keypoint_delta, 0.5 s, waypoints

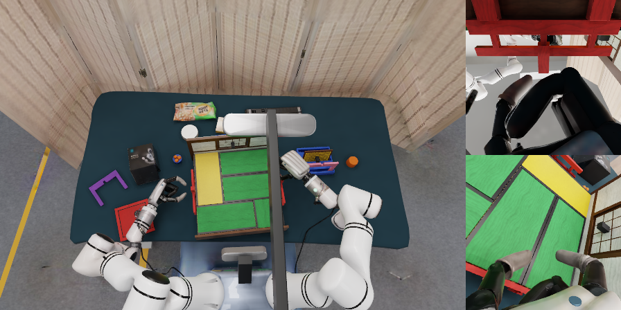R 161 1081 410, -72 69 8, -41 -52 75, 29, tips 14 94 120, 4 123 151, -8 77 94, -25 82 77, -43 75 77. L -173 1114 339, 97 -22 10, -11 0 99, 29, tips 19 94 118, 44 119 142, 34 76 79, 51 74 70, 61 80 51. Camera 1238, 1 92 40, 100 -1 0

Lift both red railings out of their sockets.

R571535494446424451466445484t500500499i500499500l500500500 L500500501499499508501499493t500500499i500500500m500500500
